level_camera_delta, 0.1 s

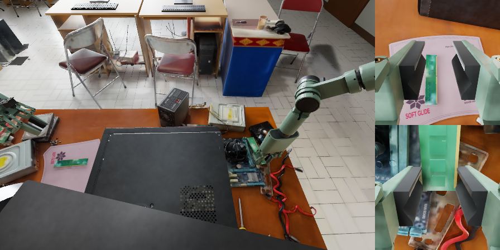R 315 669 334, -2 100 -1, 98 2 19, 30. L -500 487 363, 64 76 -11, 9 -21 -97, 24. Base. Head 12 52. Camera 708, 1 79 61, 100 -1 0

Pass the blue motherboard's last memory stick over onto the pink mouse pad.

R500477500500500500496 L535476538502501503526 E500499
